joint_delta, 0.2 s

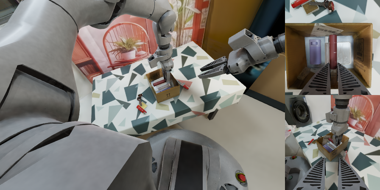R joints -7 -57 -45 -113 38 -41 52, 494 -4 212, 11 76 -65, 99 -14 0, 40. L joints -55 17 139 -67 90 -52 29, 561 194 70, 0 0 -100, 80 59 0, 20. Base. Head 25 54. Camera 29 48 643, 51 36 -78, 32 -92 -22

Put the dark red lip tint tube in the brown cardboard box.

R500500500500500500500501 L508501500504500508502494 B500500500
